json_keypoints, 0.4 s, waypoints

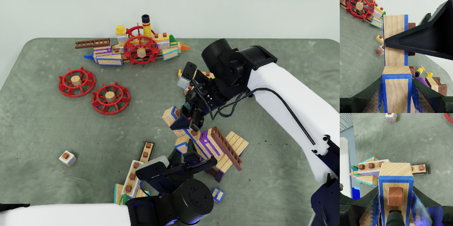R 320 -21 206, -11 67 -74, 91 -23 -34, 31. L 265 -42 188, 96 -14 -26, 5 -78 62, 31. Camera -7 -8 715, 57 0 -82, 1 -100 0
{"right": {"points": [332.9, -101.7, 294.3, 296.7, -15.5, 214.8, 343.6, -27.3, 197.3]}, "left": {"points": [150.2, -25.7, 218.3, 266.4, -62.3, 203.5, 263.6, -22.3, 171.6]}}

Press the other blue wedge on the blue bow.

{"right": {"points": [325.7, -99.5, 295.3, 298.3, -15.1, 214.0, 316.2, -19.2, 206.1]}, "left": {"points": [152.7, -27.0, 212.3, 268.7, -50.0, 189.4, 267.6, -34.4, 176.9]}}
